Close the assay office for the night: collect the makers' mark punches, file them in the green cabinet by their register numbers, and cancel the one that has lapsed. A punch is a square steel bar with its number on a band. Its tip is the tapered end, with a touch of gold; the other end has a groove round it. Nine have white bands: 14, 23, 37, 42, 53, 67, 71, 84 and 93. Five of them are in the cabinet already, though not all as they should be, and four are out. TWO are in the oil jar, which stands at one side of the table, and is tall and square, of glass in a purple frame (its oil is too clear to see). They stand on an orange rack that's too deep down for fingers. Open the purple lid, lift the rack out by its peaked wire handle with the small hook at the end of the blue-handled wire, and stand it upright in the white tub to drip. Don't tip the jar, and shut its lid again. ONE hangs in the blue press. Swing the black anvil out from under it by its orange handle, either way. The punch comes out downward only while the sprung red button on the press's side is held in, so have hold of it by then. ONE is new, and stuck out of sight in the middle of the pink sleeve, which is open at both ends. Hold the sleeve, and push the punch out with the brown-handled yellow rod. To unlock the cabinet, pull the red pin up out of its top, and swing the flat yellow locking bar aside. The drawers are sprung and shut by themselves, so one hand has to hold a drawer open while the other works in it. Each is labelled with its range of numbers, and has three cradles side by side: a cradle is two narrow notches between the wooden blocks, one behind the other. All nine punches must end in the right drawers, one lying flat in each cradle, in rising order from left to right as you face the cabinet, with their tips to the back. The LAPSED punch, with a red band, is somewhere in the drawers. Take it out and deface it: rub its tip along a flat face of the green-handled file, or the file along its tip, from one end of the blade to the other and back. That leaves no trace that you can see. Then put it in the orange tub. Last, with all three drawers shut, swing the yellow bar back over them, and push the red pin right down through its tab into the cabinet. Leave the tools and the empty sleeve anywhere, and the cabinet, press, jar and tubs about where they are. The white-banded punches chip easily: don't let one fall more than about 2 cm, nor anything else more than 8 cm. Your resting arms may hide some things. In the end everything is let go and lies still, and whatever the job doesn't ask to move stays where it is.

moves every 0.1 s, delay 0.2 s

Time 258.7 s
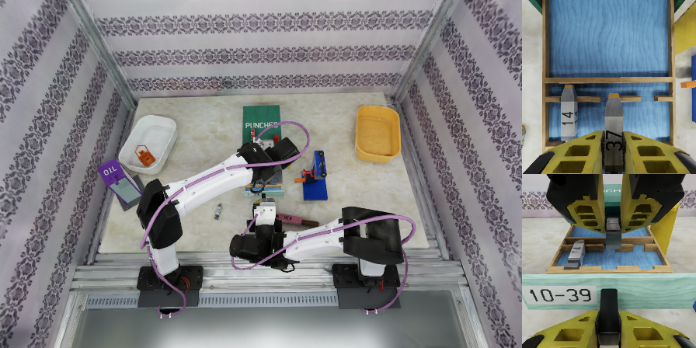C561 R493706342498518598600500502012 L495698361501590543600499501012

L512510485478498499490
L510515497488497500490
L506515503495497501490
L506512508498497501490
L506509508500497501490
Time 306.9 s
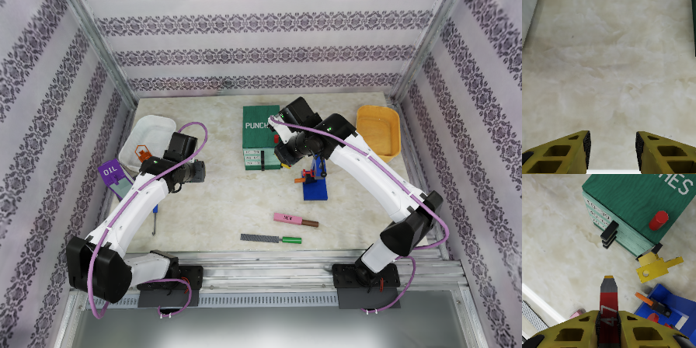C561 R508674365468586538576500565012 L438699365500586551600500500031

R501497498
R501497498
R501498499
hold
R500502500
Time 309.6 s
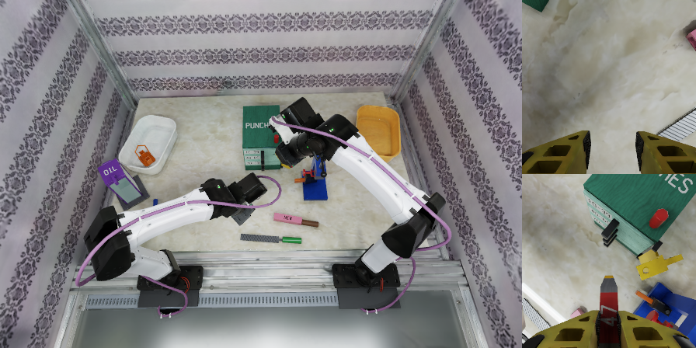C561 R508674364467586539576500565011 L479712338509592537563524426031

L562510455480542510500
L557511454475541511500
L550514452473540513500
L536516460477534515500
L525518468482528516500
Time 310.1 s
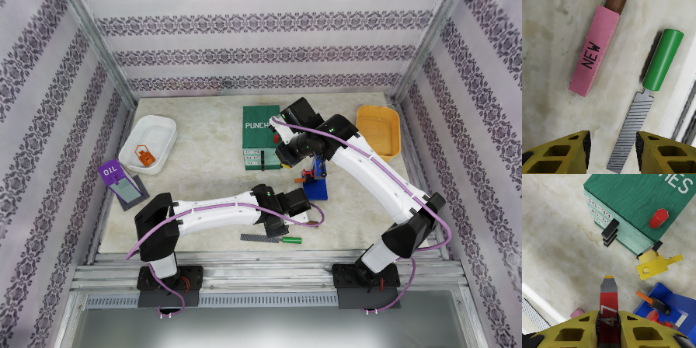C561 R508674364467586539576500565011 L507717325512598515518513402031

L515516483491517512500
L512514495498509509500
L504507498500504506500
L501502499501503504500
L497499498501503504500
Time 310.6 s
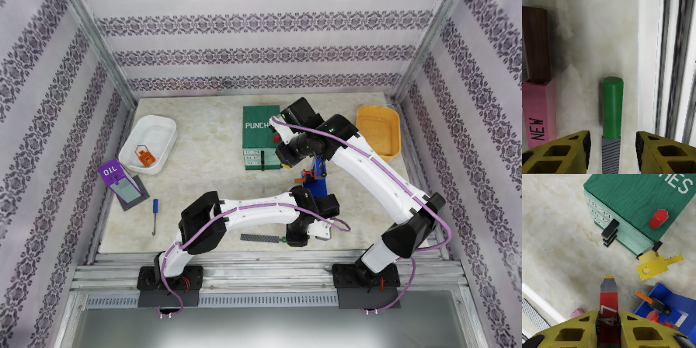C561 R508674364467586539576500565011 L519725319502600499494500400031

L496498497501503503500
L496498497500503503500
L497498497500503503500
L497498498500503503500
L498499499500502502500
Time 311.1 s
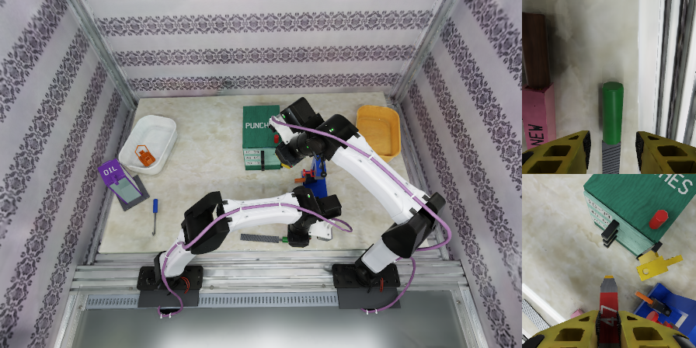C561 R508674364467586539576500565011 L520726318501600499493499400031

L497502500
L498503500
L499502500
hold
hold
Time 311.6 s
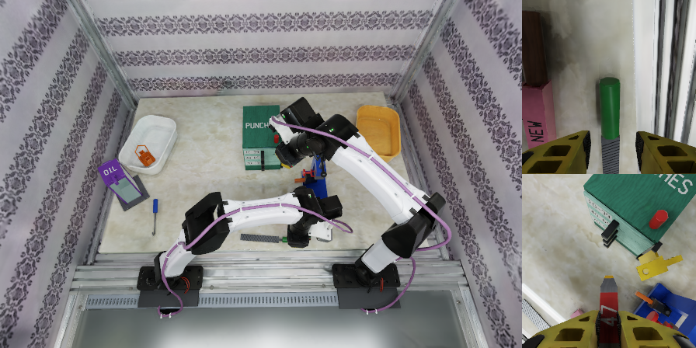C561 R508674364467586539576500565011 L519725318499600499491499400031

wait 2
L499509500501498506500
L497517500502496513500
L495523500502496518500
L490523499502496521500
L489517499502496518500
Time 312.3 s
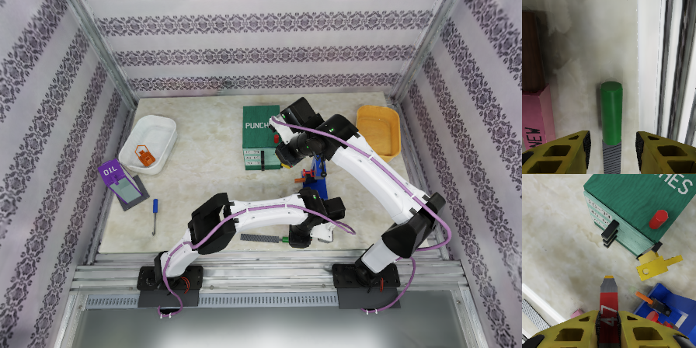C561 R508674364467586539576500565012 L520728318493600500491499400031

L491511500502496514500
L495508500501498509500
L500508500501500507500
L499506500500500505500
L497503499500500504500
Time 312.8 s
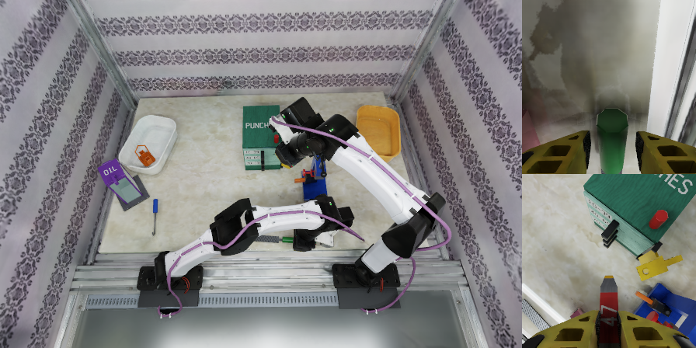C561 R508674364467586539576500565012 L520737318476597501492499400031

L494500498500499503500
L494498499
L495498499
L495498499
L495498499
L496499499
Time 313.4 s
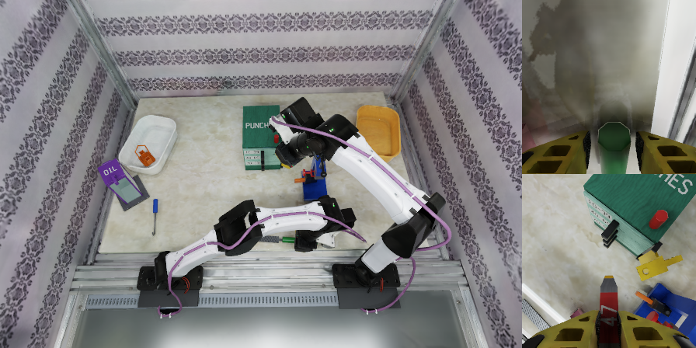C561 R508674364467586539576500565012 L521738318475597501492499400031

L497499499
L498499499
hold
hold
hold
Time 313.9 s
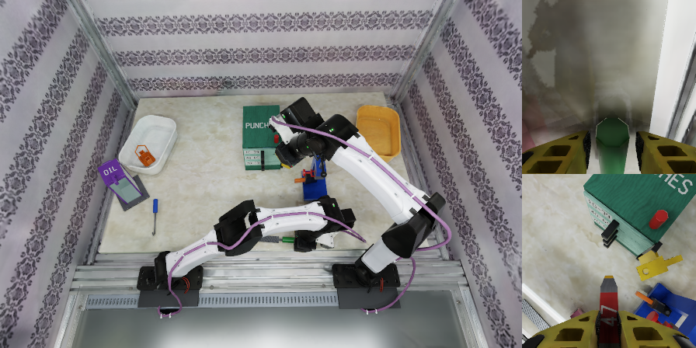C561 R508674364467586539576500565012 L520738318473596501492499400031

L499499500500500501469
L500499500500500500469
L500499500500500500482
L500499499499500500482
L500499499499500500482
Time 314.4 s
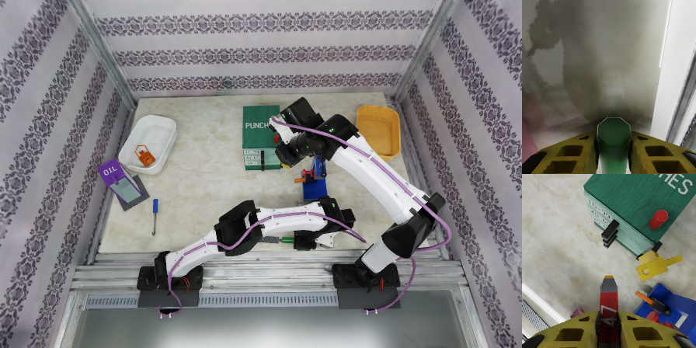C561 R508674364467586539576500565012 L520738318473596502492500400019

L494489495498500499490
L487479491496499499490
L481469492497498499490
L481461495498497496490
L476456498500490494490
L470457501502483493490
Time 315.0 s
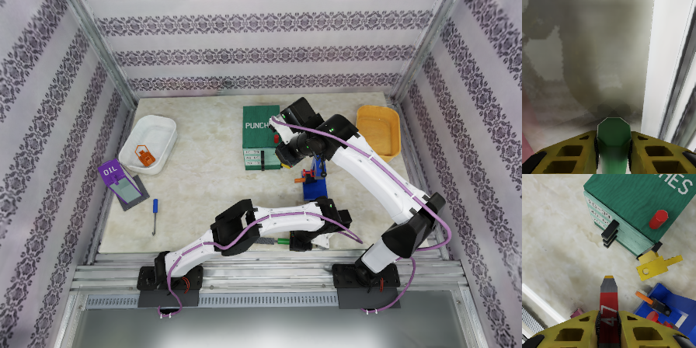C561 R508674364467586539576500565012 L515736317470595500493498400019

L462460503508470493490
L459464508514459492490
L461470509517451490490
L467474508518448488490
L471479508514447485490
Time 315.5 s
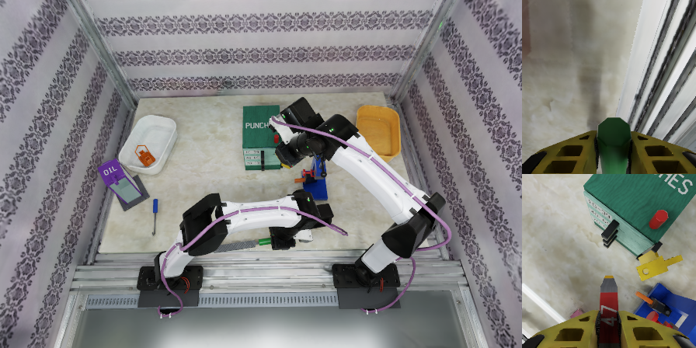C561 R508674364467586539576500565012 L498722314471596499519504402019

L473482509510448483490
L474486512504450481490
L477487514498452478490
L482493516493453480490
L485498517490454483490
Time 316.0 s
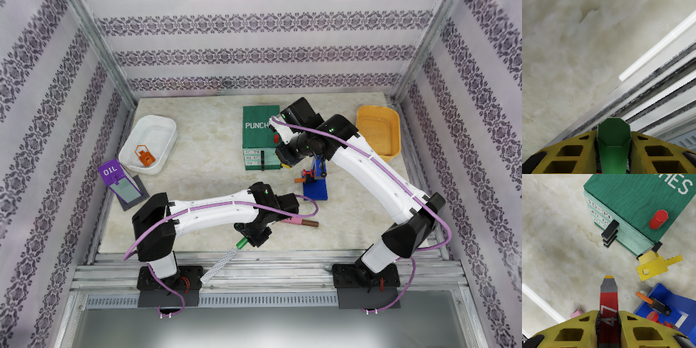C561 R508674364467586539576500565012 L480714316482598497573511432019

L490503518488453490490
L491505518487453495490
L496503522489452499490
L498503523489452504490
L500506526489452505490
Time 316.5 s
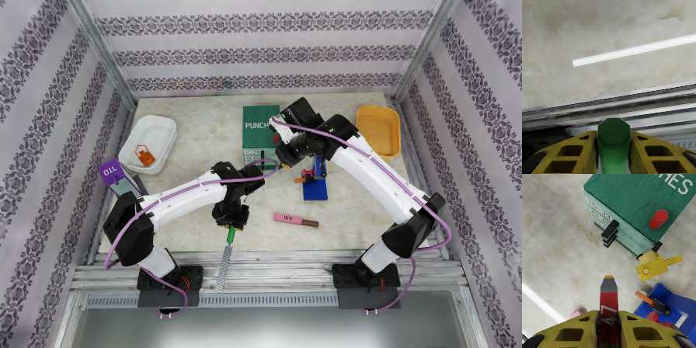C561 R508674364467586539576500565012 L469714323497598481599500486019

L502505529490451505490
R495507494501498502490 L503507534493450501490
R490514489502496503490 L505509537495450498490
R487522480505493506490 L506513541501450492490
R483518473508491510490 L509516546508450488490
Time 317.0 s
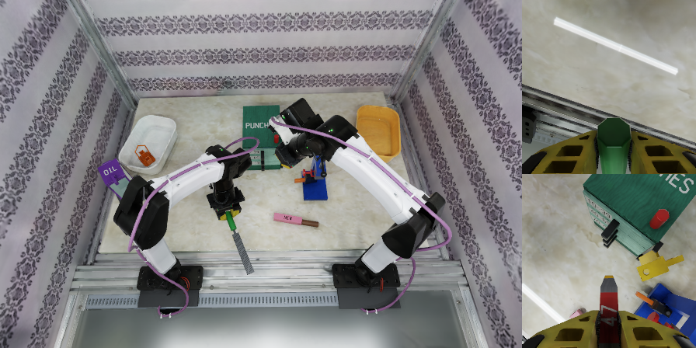C561 R508676364467586538576500565012 L465719333502595470589512544019

R483517468510490513490 L510522546513454485490
R482516467511490515490 L510523545517459484490
R481520466511489516490 L512521537516473486490
R482524464511489516490 L512521530513485488490
R483525464511489517490 L512516521509494490490
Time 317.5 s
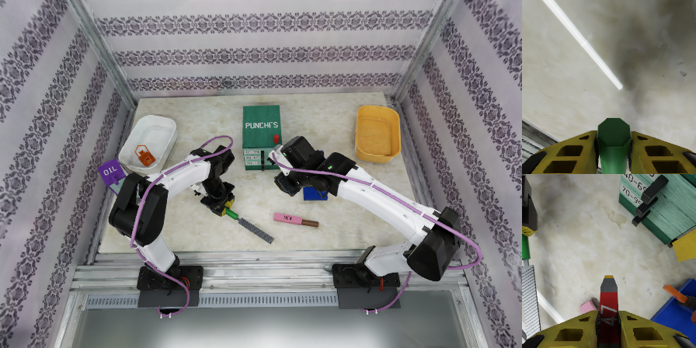C561 R506692350459583537568500574012 L461729342518596480553508585019

R483525465512489518490 L509514513505498492490
R483524467511489517490 L508511510503499493490
R483525469510490516490 L507511509502499494490
R489528479505493508490 L506508509502499496490
R496533487501497500490 L504505509502500497490
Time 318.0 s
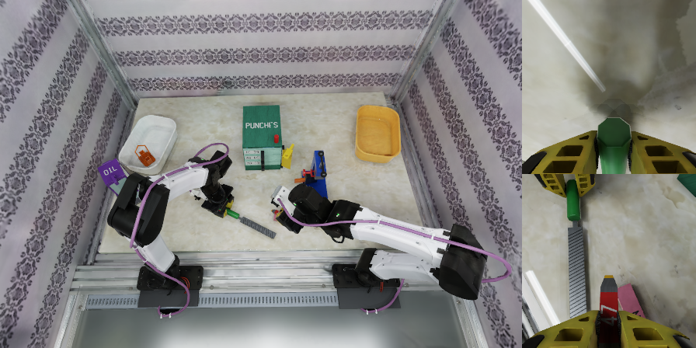C561 R505712331444575534552500585012 L461736344521597485547503588019

R499523495498499495490 L505503509502500497490
R502520495495499492490 L505502510503500497490
R502510497496499494490 L505502510503500497490
R500504498497499497490 L505501511503500496490
L505501511503500496490
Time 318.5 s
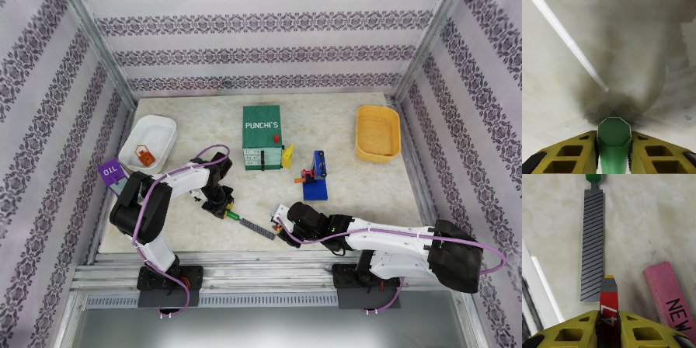C561 R506725325445578529547500588012 L461737343521596484547505588019

R499499499 L505501511503500497490
R498499498 L505501510503500497490
R498499498 L505500511504500497490
R498498499 L504499510504500498490
R498497500 L503498508503500498490
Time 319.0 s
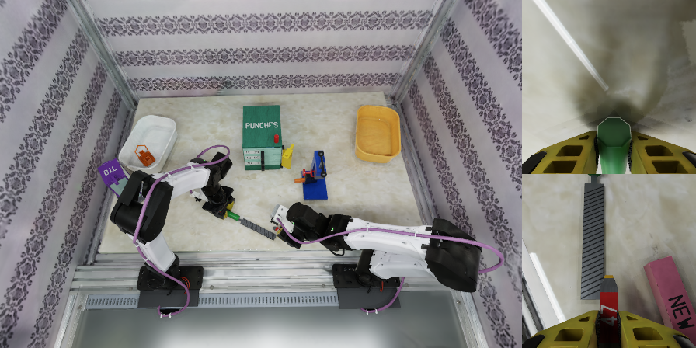C561 R507726324446580528547500588012 L461738344522596483547505588019

R498496500 L502498505
L501498503
L501498501
hold
hold
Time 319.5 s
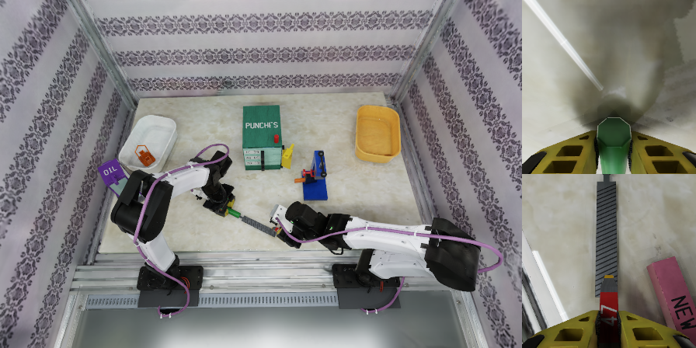C561 R506725324447580527546501589012 L462738346524596486547501588019

hold
R499507499500500497490
R499514498498500495490
R500518498497500493490
R501518498498500494490
R501513498499500495490
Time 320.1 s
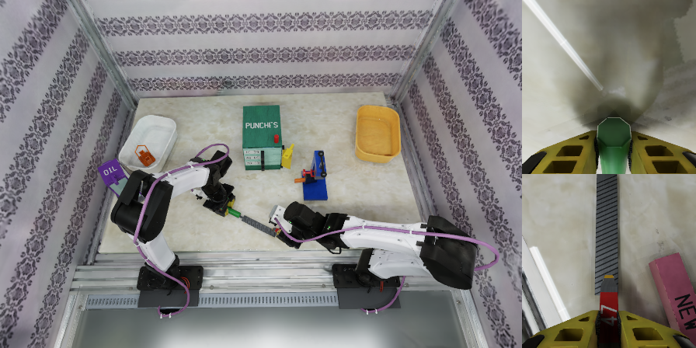C561 R506728324450583525546501589012 L462738346524596486547501588019

R501511498499500496490
R500506499
R499503500
R500503499
R500503499
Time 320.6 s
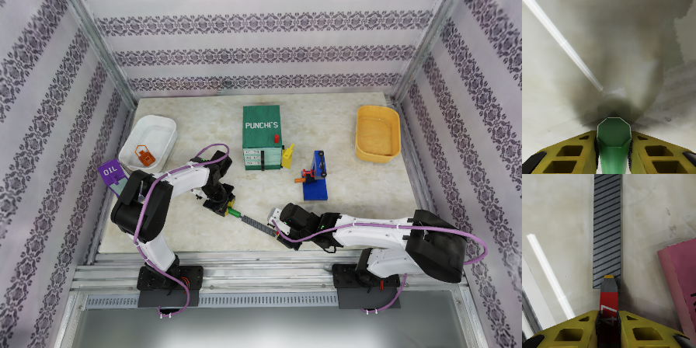C561 R507732323455586522546501589012 L462738346523596487547501588019

R500503499
R500503499
R501503500
R501502500
R502502500
R502502500
R502502500
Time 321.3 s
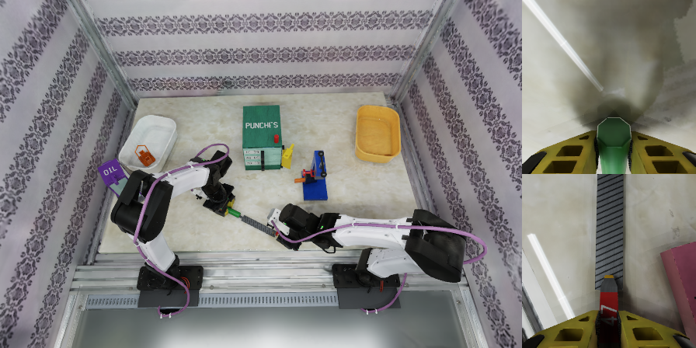C561 R507732323455586522545501589012 L462738346523596487547501588019

R502502500
R502502500
R502502500
R502502500
R502502500
R502502500
R502502500
R502502500
R502502500
R502502500
R502502500
R502502500
R502502500
R502502499
R495501504
R488500509500501501490
R480499512
R477496513500500501490
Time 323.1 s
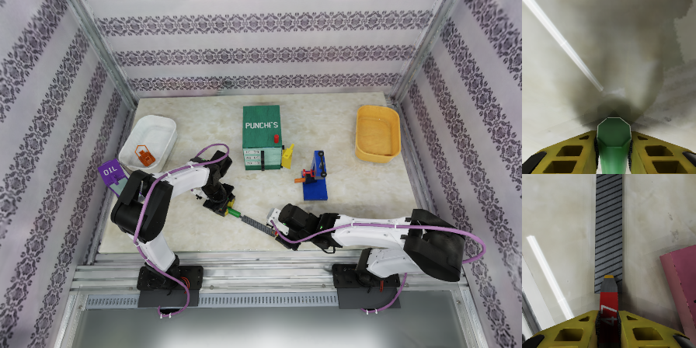C561 R505732323454586523546500589012 L462738346523596487547501588019

R476495513
R477494513
R477494513499500499490
R477495513
R478496514499500498490
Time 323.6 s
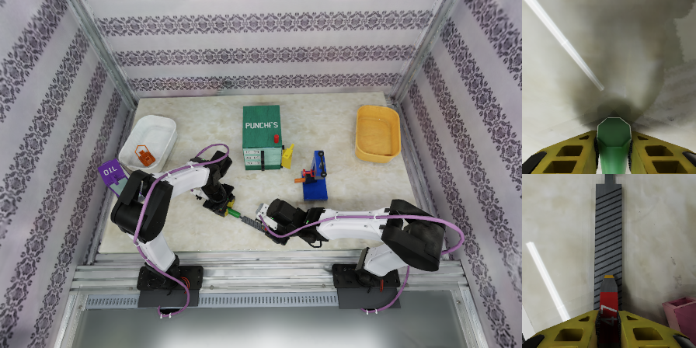C561 R497732328454585523546500589012 L462738346523596486547502588019

R480497513
R479497513499500497490
R479497514
R480497514
R481496513 L500500502
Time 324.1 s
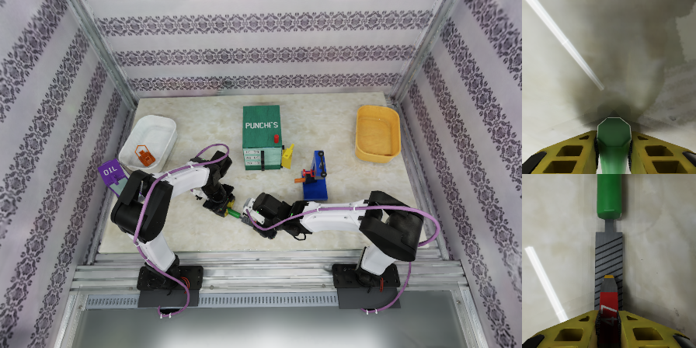C561 R487732332454586523546500589012 L462738345523596485547502588019

R489497509
R495497506
R506497499499500500490 L500500502
R512495494500499501490 L500500502
R520495490 L500501502
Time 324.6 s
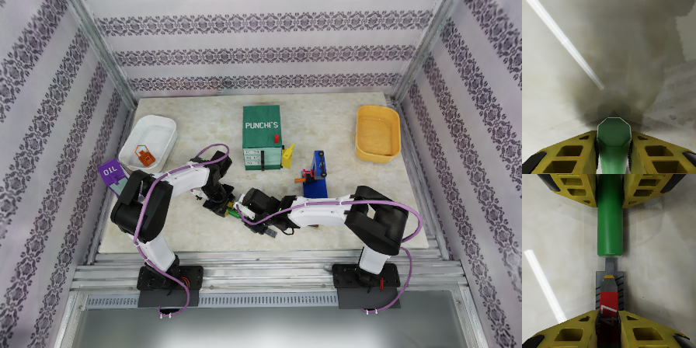C561 R481732335455586523546500589012 L462738345524596485547502588019

R526495488
R527496487 L500501502
R527497486 L499501502
R528498485499499499490 L500501502
R529499485
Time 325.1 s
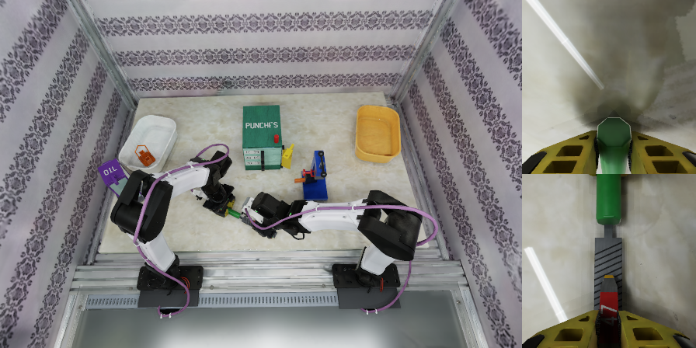C561 R488732332454586524546500589012 L462737345524596485547502588019

R528499486498499498490
R529499486
R528499485
R527499485
R522499488
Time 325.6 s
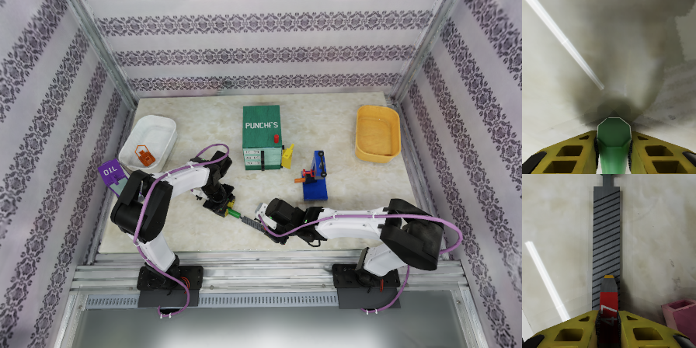C561 R498732327454586524546500589012 L462737345524596485547502588019

R519500490
R517500490
R516500490
R516501491
R515501491498499498490
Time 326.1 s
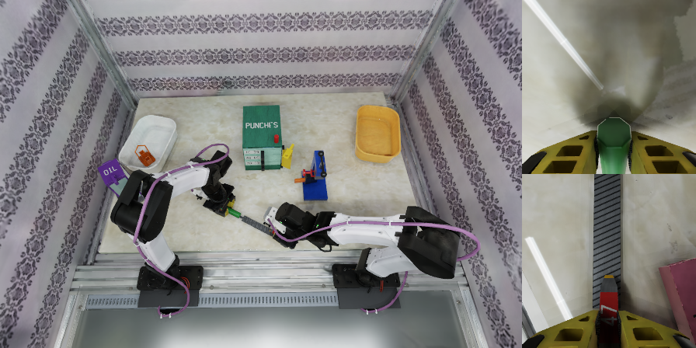C561 R504732324454586524546500589012 L462738346524596486547501588019

R512501492498499497490
R512499492499499499490
R512498492
R512498493
R508498494
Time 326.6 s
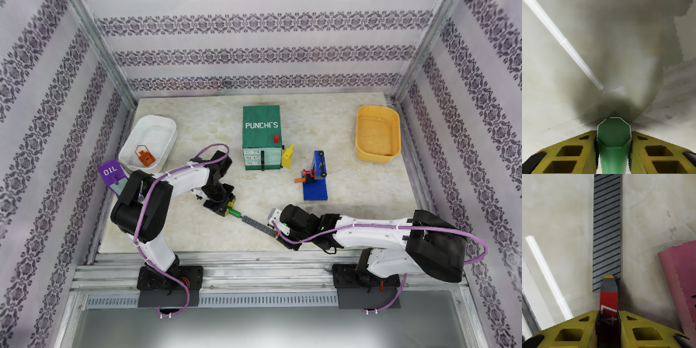C561 R507732323454586524546500589012 L462738346524596486547501588019

R505498496
R504498496
R504499496
R505499496
R500500500500500500490
R500500500
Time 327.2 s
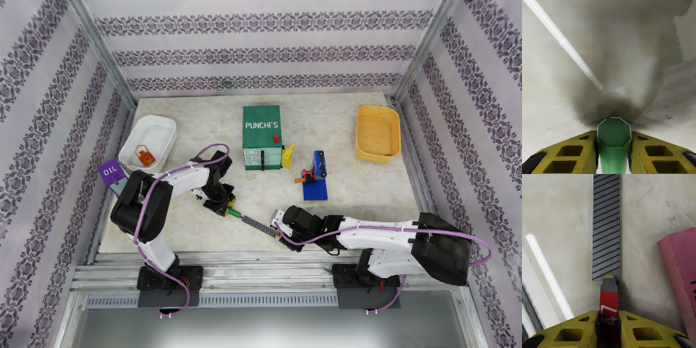C561 R509732322455586524546500589012 L462738346524596486547501588019

R495497502
R495496502
R495496502
R495496502
R495496502
R495496502
R495496502
R495496502
R495496502
R495496502
R495497502
R496497502
R497497502
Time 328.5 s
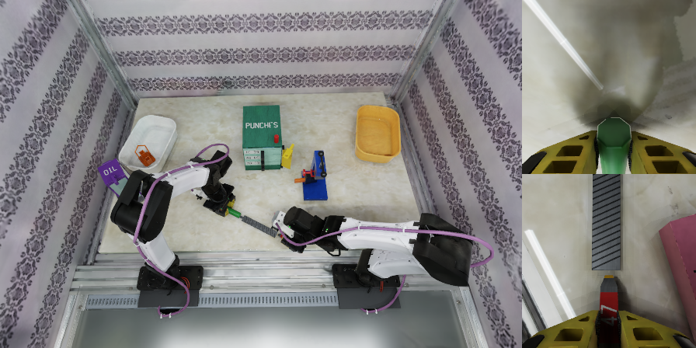C561 R510733321456587523546500589012 L462738346524596486547501588019

R498498501
hold
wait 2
R500500501500500500509 L499500500500500501514
L499500500500500501514
L499500500500500501513
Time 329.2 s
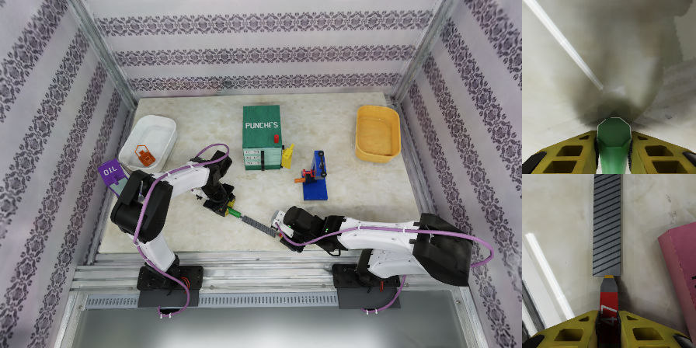C561 R510733322455586523546500589012 L462737346524596486547501588019

hold
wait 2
R500488501500500499500 L495489501501501502500
R501477502501499498500 L492479503502502503500
R506467502500500496500 L488469499501503503500
R511461503499501494500 L485464492498504503500
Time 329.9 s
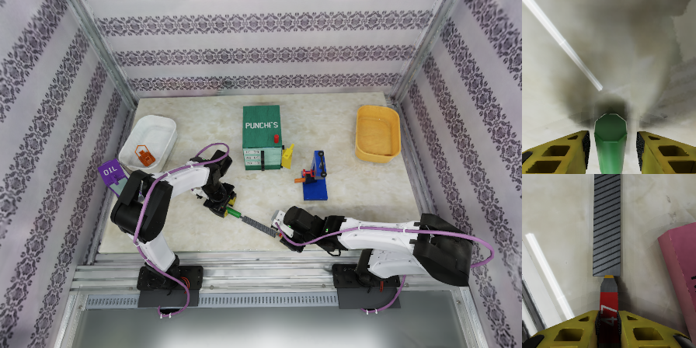C561 R510732322455586523546500589012 L462737347524596487547500588032

R514461512499505493500 L491462496504513501500
R517462523499509493500 L499463501511522500500
R518459537500514494500 L511461514521533498500
R519454546502517494500 L519459524529539496500
R520451552503518495500 L525458527532543496500
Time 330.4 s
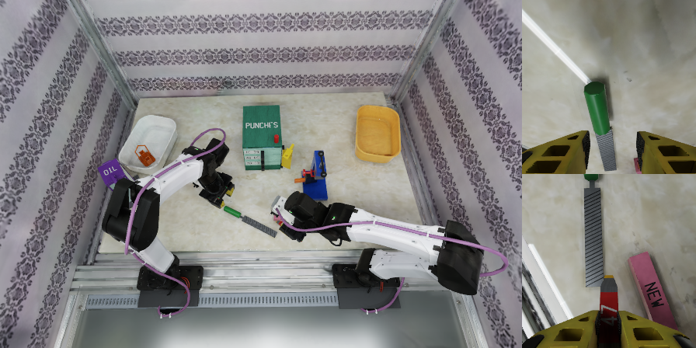C561 R509715328455584528552499585012 L462723351524597495556491582032

R522452555503519496500 L527458528534544497500
R525457556503519497500 L529458530535544499500
R526459557502519498500 L532458532536543500500
R529465559501518499500 L533459533536543501500
R531469560500519501500 L533461534536542503500
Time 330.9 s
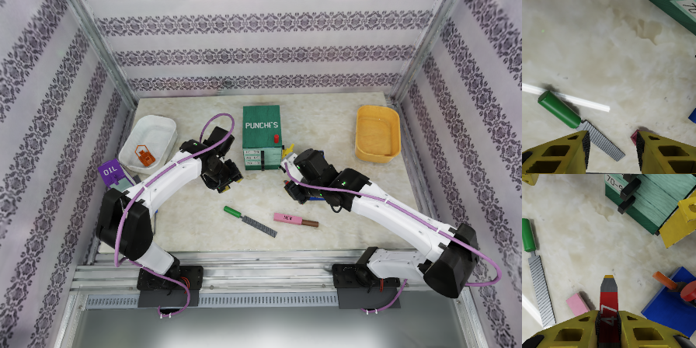C561 R515692352462580547574496567012 L470709360529594515585467540032

R539478560498520501500 L533458535537541504500
R543485559496520502500 L535457535538541505500
R548495558495520501500 L536458536539540507500
R551502557495520501500 L537460537539539509500
R553511555494519501500 L537463537540538512500
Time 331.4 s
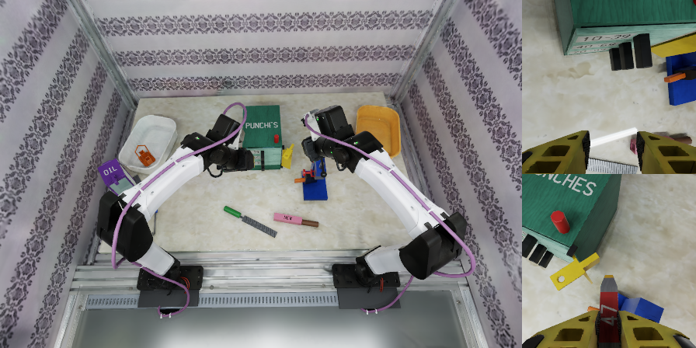C561 R528680376474576560590496544012 L479696368537587532593464489032

R554516555494518502500 L537464537541537513500
R556523553494517502500 L537472536537532511500
R556527550495516502500 L537478536532527509500
R556529549496515503500 L532498529518516504500
R556529551498514504500 L526515521507508499500
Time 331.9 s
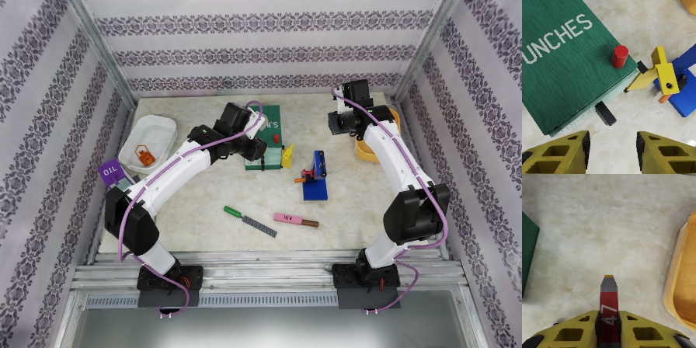C561 R555685401495580560599496513012 L491684380545575548578493437032

R557528552501513505500 L519514513503504497500
R557529552503513505500 L515506509503503496500
R557532552504512505500 L513500507504502496500
R556533553505510505500 L512499506504502496500
R554535550506509504500 L511500506504502496500
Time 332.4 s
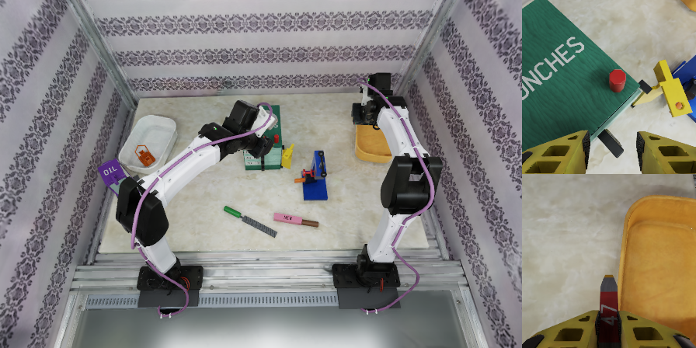C561 R581698418507582556600497491012 L495687385545575549573500432032

R552537547507508504500 L511500506504503496500
R540537537506506504500 L510501505503503497500
R530536530505504503500 L509503503501502498500
R516538519503502503500 L507503501
R507539514503501503500 L504502499
